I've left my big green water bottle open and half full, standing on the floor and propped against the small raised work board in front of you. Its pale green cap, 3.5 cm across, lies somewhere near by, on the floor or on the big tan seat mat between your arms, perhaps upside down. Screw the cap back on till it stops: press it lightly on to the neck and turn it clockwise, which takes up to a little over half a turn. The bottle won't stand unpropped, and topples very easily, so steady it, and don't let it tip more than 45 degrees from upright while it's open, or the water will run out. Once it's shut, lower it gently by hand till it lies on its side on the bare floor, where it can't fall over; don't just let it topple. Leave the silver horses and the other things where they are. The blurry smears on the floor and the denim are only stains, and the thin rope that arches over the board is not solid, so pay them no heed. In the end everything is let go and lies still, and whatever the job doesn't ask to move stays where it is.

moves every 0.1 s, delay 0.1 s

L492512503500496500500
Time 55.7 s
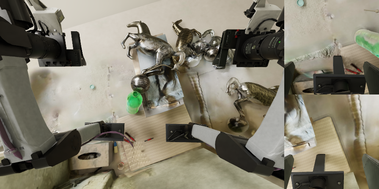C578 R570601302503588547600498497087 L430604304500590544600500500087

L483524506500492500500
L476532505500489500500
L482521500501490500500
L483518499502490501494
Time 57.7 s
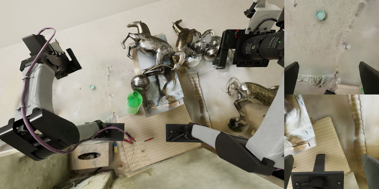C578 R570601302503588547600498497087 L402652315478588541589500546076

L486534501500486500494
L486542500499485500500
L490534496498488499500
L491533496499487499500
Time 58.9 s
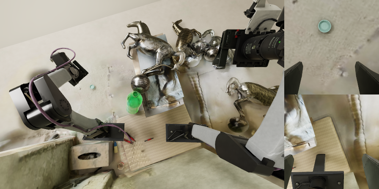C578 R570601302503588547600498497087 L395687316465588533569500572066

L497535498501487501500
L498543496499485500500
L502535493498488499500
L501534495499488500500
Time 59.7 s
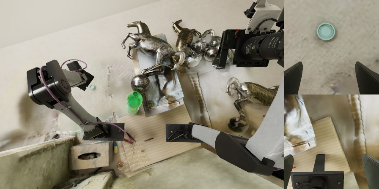C578 R570601302503588547600498497087 L395711314459588524551500586066

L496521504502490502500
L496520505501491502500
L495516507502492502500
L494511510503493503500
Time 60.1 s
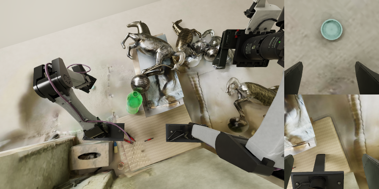C578 R570601302503588547600498497087 L396720312458589519544502590066

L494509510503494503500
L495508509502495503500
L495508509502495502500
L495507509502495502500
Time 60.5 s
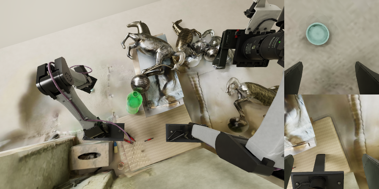C578 R570601302503588547600498497087 L395723312457589517540502592066

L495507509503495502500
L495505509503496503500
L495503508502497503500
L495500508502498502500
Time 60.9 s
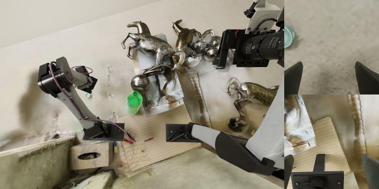C578 R570601302503588547600498497087 L395726312456588516537501593066

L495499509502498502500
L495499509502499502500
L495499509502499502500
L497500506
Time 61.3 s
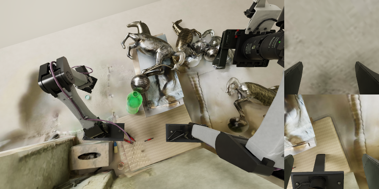C578 R570601302503588547600498497087 L395725314455588517536500593066

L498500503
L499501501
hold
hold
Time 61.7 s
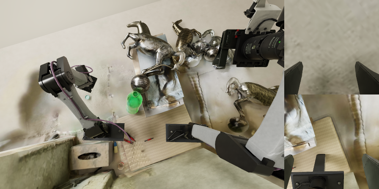C578 R570601302503588547600498497087 L394726314454587517536500593066

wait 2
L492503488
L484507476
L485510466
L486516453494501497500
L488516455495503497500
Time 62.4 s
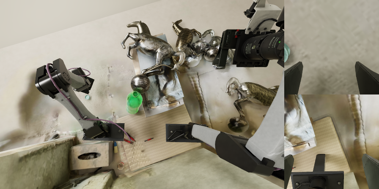C578 R570601302503588547600498497087 L388726311451585520533497594066

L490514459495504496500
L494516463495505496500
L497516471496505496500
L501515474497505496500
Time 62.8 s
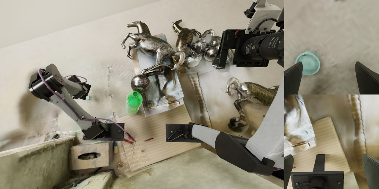C578 R570601302503588547600498497087 L381730301451585518532499595066

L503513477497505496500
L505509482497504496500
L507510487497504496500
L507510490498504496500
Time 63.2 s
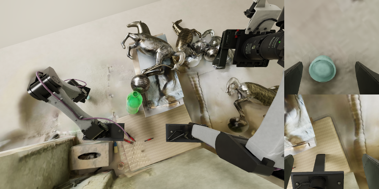C578 R570601302503588547600498497087 L380733297451586517533500594066

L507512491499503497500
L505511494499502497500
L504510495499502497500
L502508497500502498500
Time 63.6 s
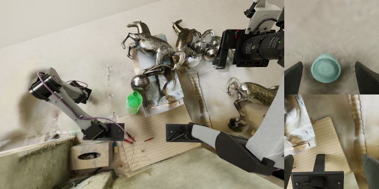C578 R570601302503588547600498497087 L381737295453586517534501594066

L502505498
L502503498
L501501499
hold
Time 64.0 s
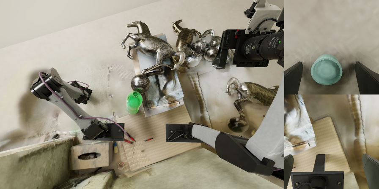C578 R570601302503588547600498497087 L381738295453587517534501594066

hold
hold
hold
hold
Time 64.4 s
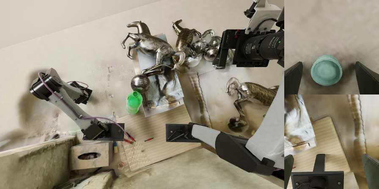C578 R570601302503588547600498497087 L381738295454587517535500594066

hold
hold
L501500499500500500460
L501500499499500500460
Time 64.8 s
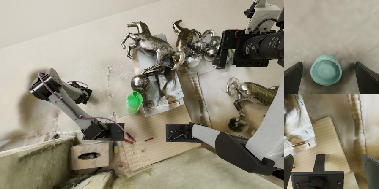C578 R570601302503588547600498497087 L381739295454587518536500593057

L501500498499500500460
L501500499500500500466
L501500499500500500466
L501500499500500500466
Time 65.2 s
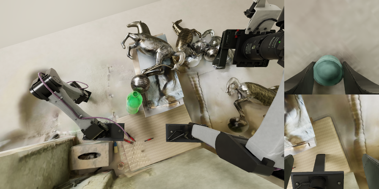C578 R570601302503588547600498497087 L381739295454587518536500593034

L501485499
L501470498
L499455501
L491456510503500503490
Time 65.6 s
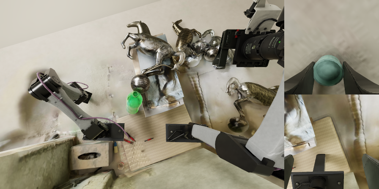C578 R570601302503588547600498497087 L384736292457589515536502593034

L490455512504500502490
L495456505502501499490
L496451505503501498490
L493458509505501500490
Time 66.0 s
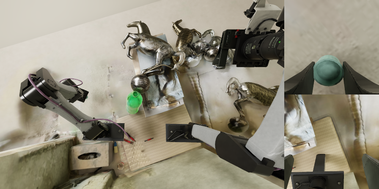C578 R570601302503588547600498497087 L383723292458590515536502593034

R492502500501497504500 L495458509505502497490
R484503500502495508500 L500458504503503493490
R476505500503493511500 L496451507505504492490
R478502499504493510500 L490456515507503497490
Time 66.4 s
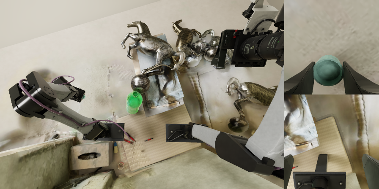C578 R567603303497589546600503500087 L385710290468594513537500593034

R476500497505493511493 L487454519509504497490
R473499497506492512493 L492452516507504494490
R470500497506491514500 L491446515508504493490
R474499497505492512500 L488453519509504497490
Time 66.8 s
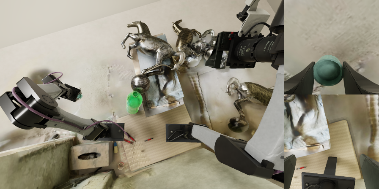C578 R562605303485586549599514506081 L385698290478597514538495592034

R473500496505491512500 L488452519509504497490
R472500497505491513500 L493451514507504494490
R469500496505490514500 L492445513508504493490
R474498496505491511500 L489452516509504498490
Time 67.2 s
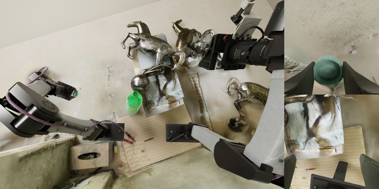C578 R555606303472582550596524513081 L385687291489598516539489591034

R473498496505491512493 L490452516509504497490
R471499496505491513493 L495450512508504494490
R468500496505490514500 L493444512508504494490
R473499495504492512500 L491452513509504498490
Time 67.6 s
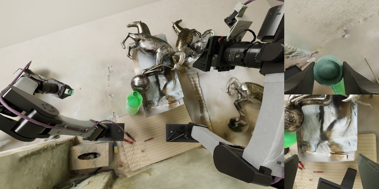C578 R550607303462577551592532520074 L385676292499598518540484590034

R473498494504492513500 L493451514509504498490
R472498494505492514500 L498448511508504495490
R469498494504491515500 L499444511508504493490
R473497493503492513500 L496455512508503496490
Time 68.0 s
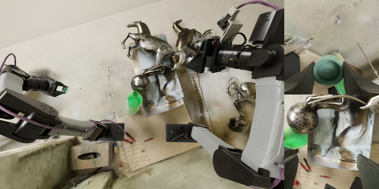C578 R542609303449569550586542530074 L384661293509597521541478588034

R473497493503492513493 L502459512508503495490
R472498494504492514493 L510459510506504492490
R469498493503491516500 L513455510506504491490
R474497491502493514500 L507466511506503494490
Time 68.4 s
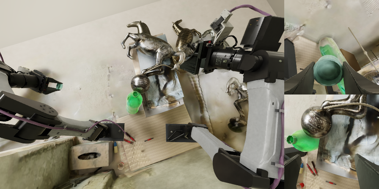C578 R535610304438561549578549538068 L387647294518596523541471586034

R474497491501492514500 L512469512507503494490
R472497491502492514500 L520468512506504492490
R469498491503491515500 L526463513506504491490
R475497490501493513500 L519470513507503494490
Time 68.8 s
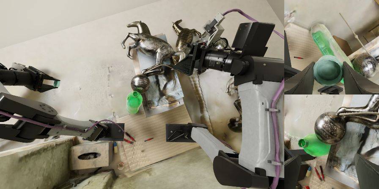C578 R529611304429553547571555545068 L391639295525594525540467585034

R476497489500492514495 L524474514509504496490
R474497490501491514495 L531473513510504496490
R471498489501490516500 L540467513512505496490
R476497488499492513500 L535469509511503498490
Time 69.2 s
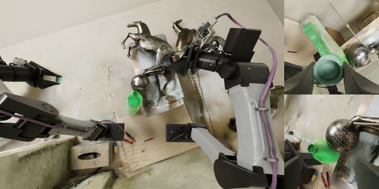C578 R523613305420542543561560552063 L398634298531591528542460581034

R477496487498492513500 L539472507510503495490
R475496490500491514500 L544477507507502492490
R473497489500490515500 L550479508507503489490
R478498487497492512500 L541481506506502491490
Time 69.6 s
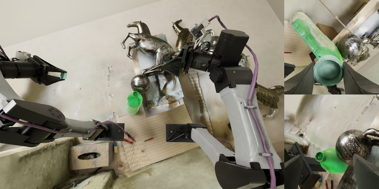C578 R516613305413530539549563560063 L408628301536587534545452575034

R479498487495492512500 L542481506505501489490
R477497490497491513500 L546482506504502487490
R475499490497490514500 L553482507503503485490
R480502489493492511500 L542483505503501487490
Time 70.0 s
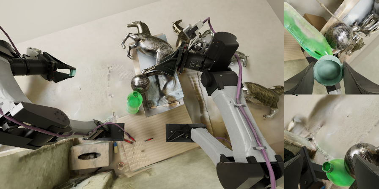C578 R509611305407517533536563568063 L420625303545582534544446572034

R480506490490491511500 L542483504501501486490
R477504494492491512500 L546483504499501484490
R475505494491489513500 L552482505498502482490
R483508492487492509500 L554481505496502480490
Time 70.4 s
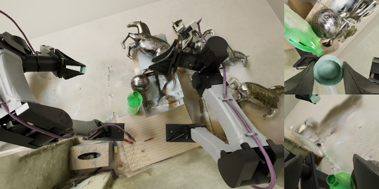C578 R501610306403501524520561576063 L434623306558575531539441570034

R492509491485495504500 L553481504495501480490
R497505492489498502500 L550482503494500480490
R498503494494498501500 L550483504495500481490
R498503495496498501500 L550482504497500482490
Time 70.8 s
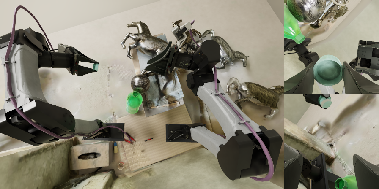C578 R499611305402500521516569570063 L447621307570567524533439572034

R498503495497498500500 L551481504498501482490
R498503496 L539480500498499485490
R499503498 L539480498498499486490
R500502499 L543480497499500485490
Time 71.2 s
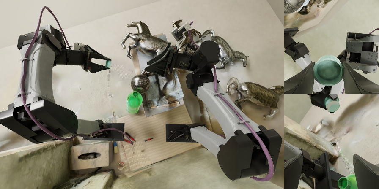C578 R499612304402501520514571569063 L461620310579557522527436572034

L548480495499501484490
L540481493497501485490
L534481490495500486490
L529483490496500488490
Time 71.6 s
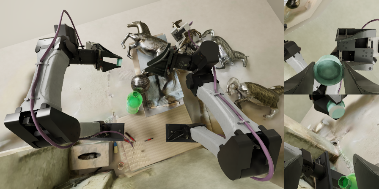C578 R499612304402501519514572568063 L473618311584549521523431569034

L528484489496500489490
L524485489495501490490
L520486488495501491490
L517487489496501492490
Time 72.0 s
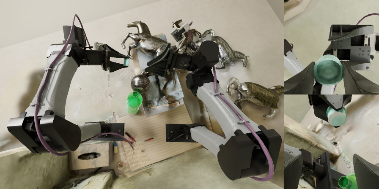C578 R499612304402501519514572568063 L481617311588543520518430569034

L515487490497501493490
L514487490498501493490
L513488490498501493490
L513488489497502494490
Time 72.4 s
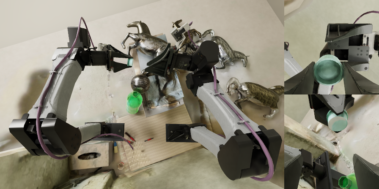C578 R499612304402501519514572568063 L484617310589540520516430569034

L511488489497502494490
L508488490498502495490
L506489490499501496490
L505489490500502496490
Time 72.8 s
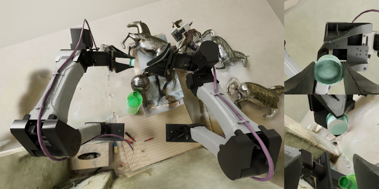C578 R499612304402501519514572568063 L486617310590539520514431571034

L505489490500502496490
L504490491500502497490
L503491493500501497490
L502494496
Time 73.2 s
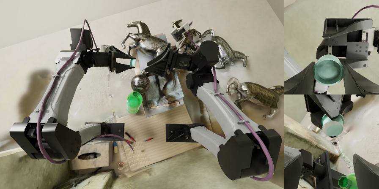C578 R499612304402501519514572568063 L486615309591537519514430570034

L501498498
hold
hold
hold
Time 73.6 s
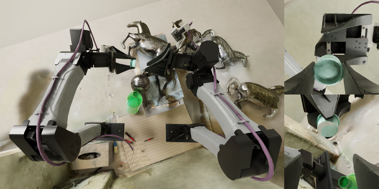C578 R499612304402501519514572568063 L487614308592536518513431571034

hold
R488500502500501499500
R478500503500501497500
R474498506501501496500
R483491511505503498500
R486488513507504499500
